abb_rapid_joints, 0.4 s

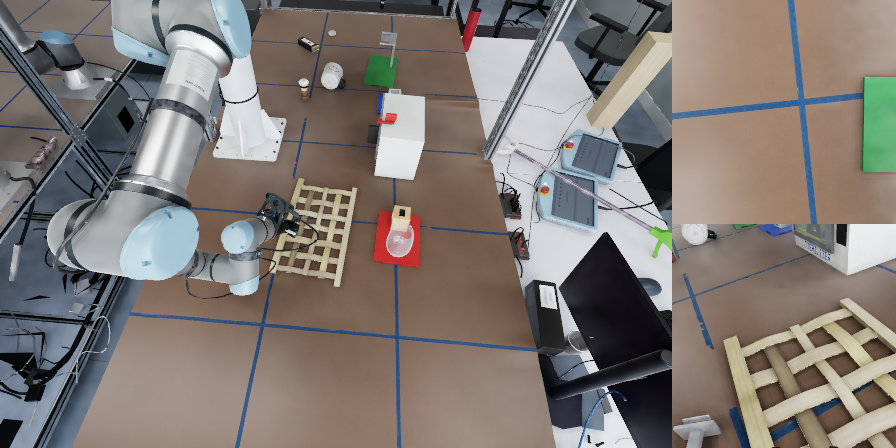R joints 11 -117 92 25 85 25, 233 -471 83, 27 69 -67, 87 -47 -13, 36. L joints -89 -96 -87 -86 -136 7, 526 818 213, -5 1 -100, -11 -99 -1, 88. Camera 422 -1125 1014, -3 57 -82, 100 8 1
T_ROB_R: MoveAbsJ [10.9,-116.9,92.2,25.4,84.7,24.8], vmax, fine, tool0;
T_ROB_R: g_MoveTo 35.5;
T_ROB_L: MoveAbsJ [-89.1,-95.9,-86.9,-85.6,-135.5,6.9], vmax, fine, tool0;
T_ROB_L: g_MoveTo 87.6;

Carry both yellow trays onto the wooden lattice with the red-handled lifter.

T_ROB_R: MoveAbsJ [-29.3,-118.4,90.3,40.8,42.6,6.8], vmax, fine, tool0;
